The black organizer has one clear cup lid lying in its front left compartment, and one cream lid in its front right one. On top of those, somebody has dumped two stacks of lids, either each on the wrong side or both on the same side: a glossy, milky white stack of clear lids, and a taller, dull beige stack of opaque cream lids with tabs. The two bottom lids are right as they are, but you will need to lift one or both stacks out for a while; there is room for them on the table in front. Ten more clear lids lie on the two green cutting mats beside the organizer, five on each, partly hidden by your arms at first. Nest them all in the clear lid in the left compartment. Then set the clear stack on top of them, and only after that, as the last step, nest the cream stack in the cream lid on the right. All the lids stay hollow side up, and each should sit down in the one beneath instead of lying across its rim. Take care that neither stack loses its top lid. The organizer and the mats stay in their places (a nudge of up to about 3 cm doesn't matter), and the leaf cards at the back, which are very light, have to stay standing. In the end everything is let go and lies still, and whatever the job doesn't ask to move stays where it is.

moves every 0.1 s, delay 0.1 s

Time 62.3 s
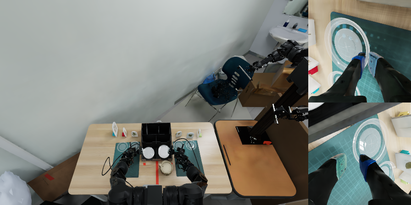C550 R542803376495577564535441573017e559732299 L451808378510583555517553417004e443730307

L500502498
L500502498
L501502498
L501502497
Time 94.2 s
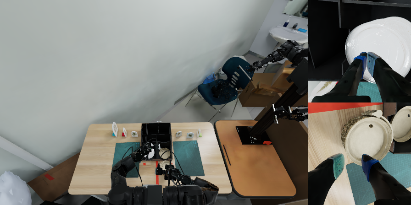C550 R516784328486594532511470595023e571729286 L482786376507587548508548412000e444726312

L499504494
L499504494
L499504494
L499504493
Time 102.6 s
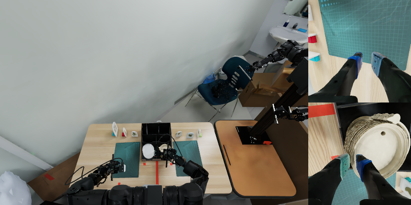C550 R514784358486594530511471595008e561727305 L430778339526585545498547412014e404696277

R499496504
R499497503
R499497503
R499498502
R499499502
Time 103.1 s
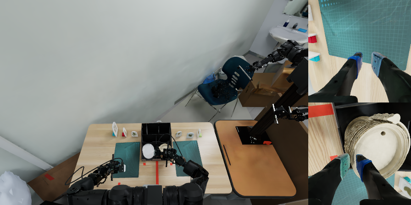C550 R514784359486594531511471595008e561727306 L430778339526585545498547412014e404696277

hold
hold
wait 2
R498506502
R497512504
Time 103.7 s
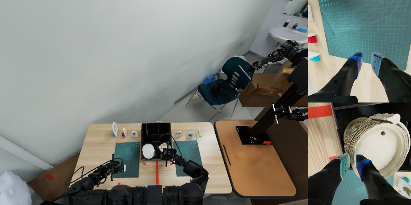C550 R513784360485594532511470595008e560727306 L430778339526585545498547412014e404696277

R498518502
R501521500
R502518498
R502514497e499498503
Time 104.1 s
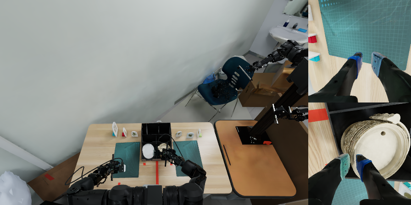C550 R512789361485593533511469594008e558728307 L430778339526585545498547412014e404696277

R501508497499500499515e500497503
R502503498500500499515
R502499501501501500511
hold
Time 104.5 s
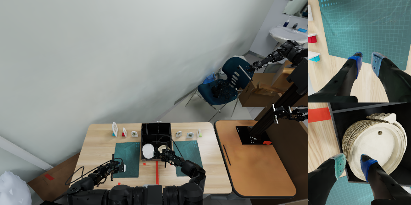C550 R512792360486594532511469595021e558727307 L430778339526585545498547412014e404696277

R506492496
R512483494
R530478486502498500511
R545477478504496501511
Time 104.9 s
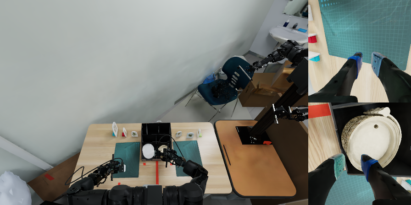C550 R515787359485593534511468594024e563725305 L430778339526585545498547412014e404696277

R558485471505495501521
R558491468507494502516
R559495466507494502512
R560496465506495501500
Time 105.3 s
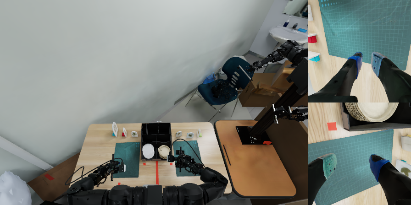C550 R538780350480588542505458591047e581713291 L430778339526585545498547412014e404696277

R556496467504497500500
R552497468501498500500
R538498476
R528500482
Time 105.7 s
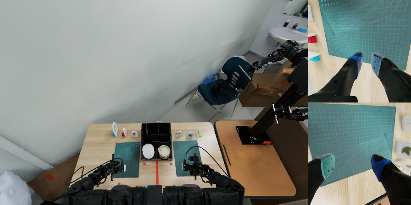C550 R559777340476585547502452588050e590697279 L430778339526585545498547412014e404696277

R513501491
R505502494
R502502497
R502502497
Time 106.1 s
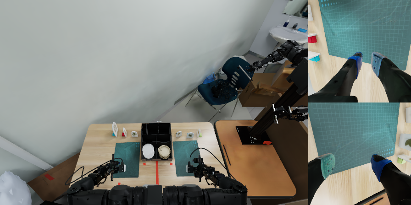C550 R563777337476585547502452588050e591693277 L430778339526585545498547412014e404696277

R501502497
R501502497
R501501498
hold
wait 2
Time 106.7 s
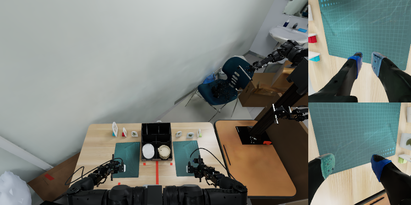C550 R564777337476585546502453588050e591693277 L430778339526585545498547412014e404696277

hold
hold
hold
hold
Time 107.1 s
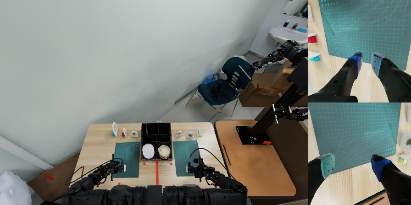C550 R564777337476585546502453588050e591693277 L430778339526585545498547412014e404696277

hold
hold
hold
hold
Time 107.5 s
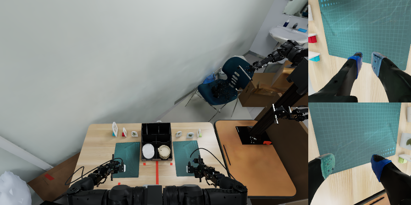C550 R564777337476585546502453588050e591693277 L430778339526585545498547412014e404696277

hold
hold
hold
hold
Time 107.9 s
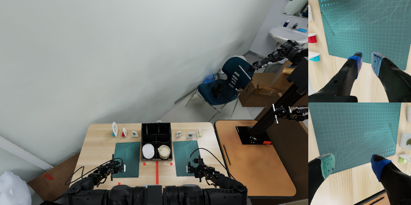C550 R564777337476585546502453588050e591693277 L430778339526585545498547412014e404696277

done
